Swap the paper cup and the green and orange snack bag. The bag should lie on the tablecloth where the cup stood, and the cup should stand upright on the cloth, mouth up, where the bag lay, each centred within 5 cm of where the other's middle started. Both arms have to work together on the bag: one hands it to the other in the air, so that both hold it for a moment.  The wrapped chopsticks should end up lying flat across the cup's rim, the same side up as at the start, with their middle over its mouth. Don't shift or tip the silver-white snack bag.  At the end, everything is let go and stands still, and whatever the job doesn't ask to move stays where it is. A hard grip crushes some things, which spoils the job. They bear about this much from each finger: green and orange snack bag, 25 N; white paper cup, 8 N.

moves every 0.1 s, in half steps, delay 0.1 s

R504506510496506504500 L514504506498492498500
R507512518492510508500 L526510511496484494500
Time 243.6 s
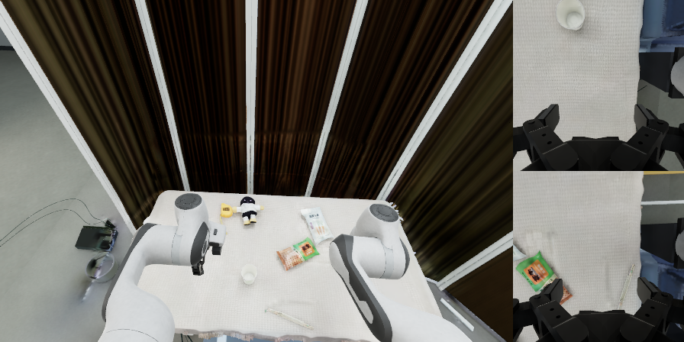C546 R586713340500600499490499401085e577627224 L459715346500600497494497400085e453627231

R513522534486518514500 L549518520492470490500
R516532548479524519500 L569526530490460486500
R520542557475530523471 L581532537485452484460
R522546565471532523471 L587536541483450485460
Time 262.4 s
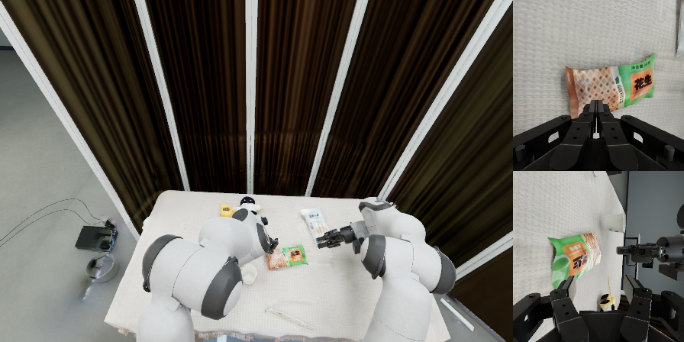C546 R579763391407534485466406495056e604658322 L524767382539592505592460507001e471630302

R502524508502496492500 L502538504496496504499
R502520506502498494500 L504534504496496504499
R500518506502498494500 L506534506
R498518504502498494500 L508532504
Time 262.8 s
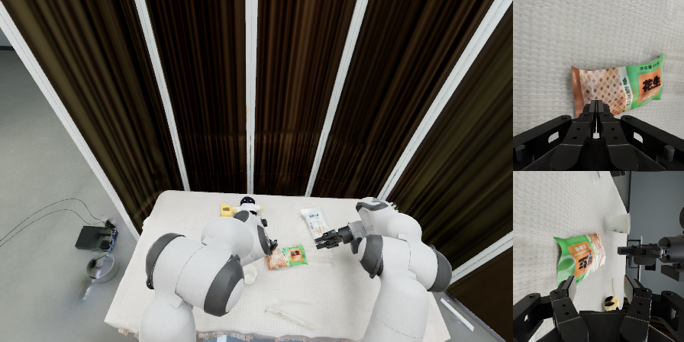C546 R578765391408535484465406495056e604659323 L523770381538592505592462508001e472631304

R500514506504500494500 L508528506
R502510506 L510524506
R504506506 L510520508
R504504504 L512518508
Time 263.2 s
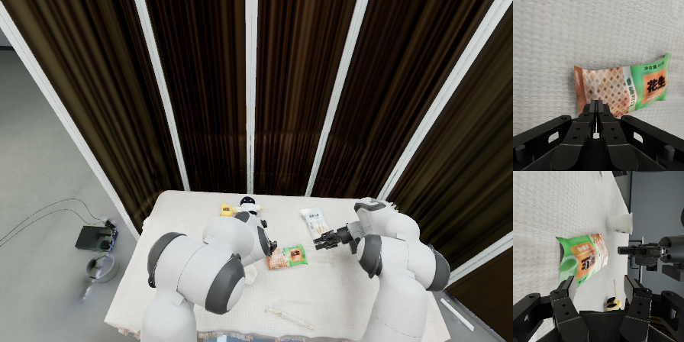C546 R578767391408536484464407495056e603660323 L523771381537593504592463508001e472632305

R504504504 L512518508
R504502502 L510516508
L508512508
L504508506
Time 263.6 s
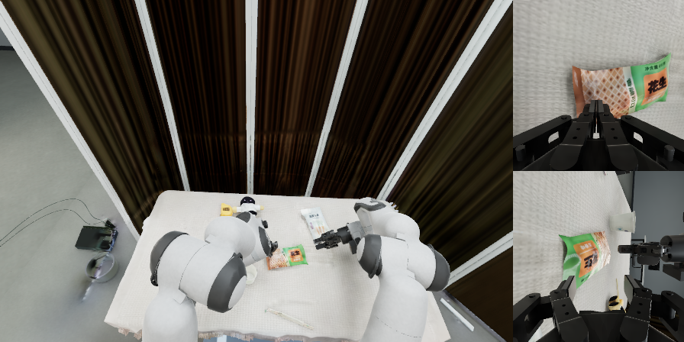C546 R578768392409537485463407495056e603660323 L524773381537593504592463509001e473633306

L500502504
R500496498
R500496498 L498496500
R500494498 L500496498
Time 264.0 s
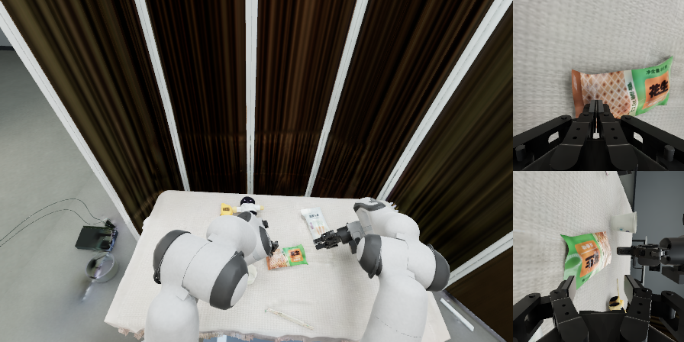C546 R578768392409538484463407494056e603660323 L524774382537593504592463510001e473634307

R502494498 L500496496
R502496498 L500496496
L500496496
L500496496
L500496496
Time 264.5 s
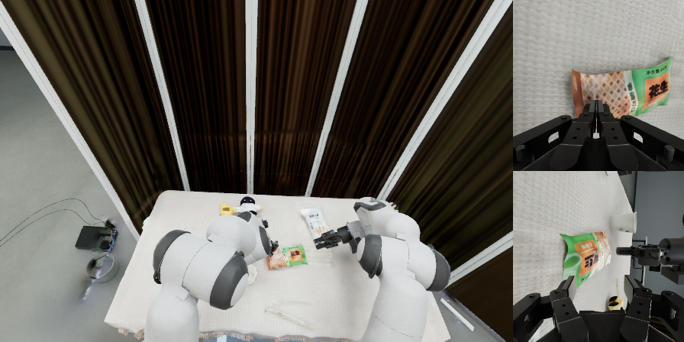C546 R579767392409538484463408493056e603659323 L524774382537593504592463510001e473634307

L500496496
L500496496
L498496496
L498496496
L498498496
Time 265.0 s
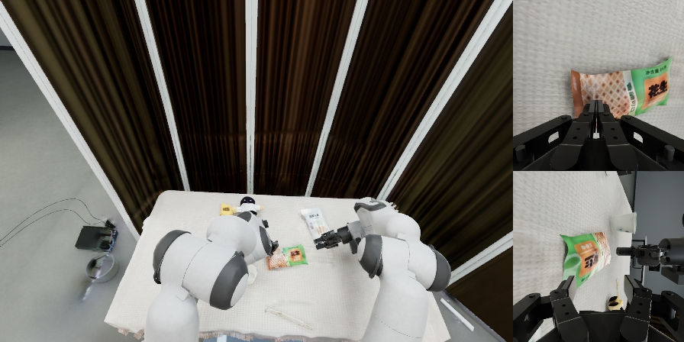C546 R578767391409538484463407494056e604659323 L524774383537593504592463510001e473634307

L498498496
L498500496
L498500494
L498500496
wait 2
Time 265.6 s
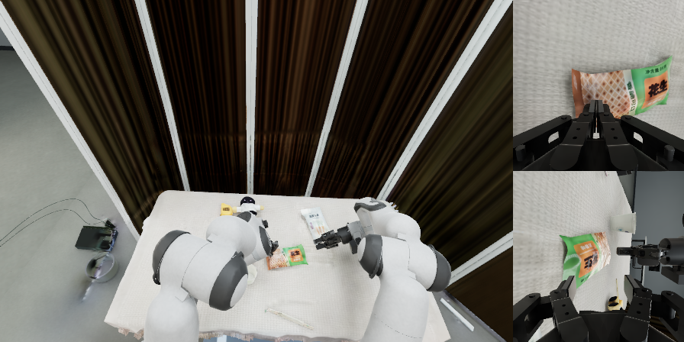C546 R578767391409538485463407494056e604659323 L524774382537593504592463510001e473634307

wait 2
L498510500
L496518498
L494528498
L494536500
L494534504
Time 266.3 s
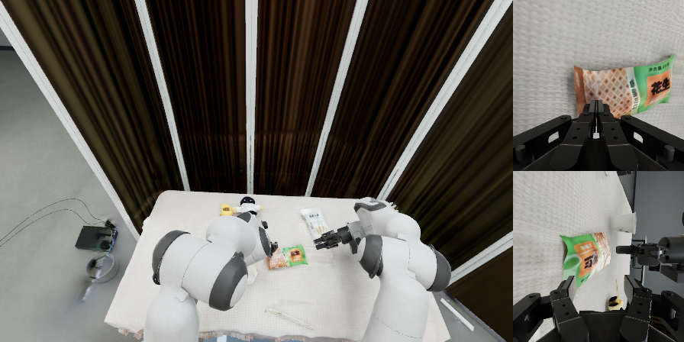C546 R578767391409538485463407494056e604659323 L523775381537593503592463511001e473634307

L496536508
L498536510
L498534512
L500534512
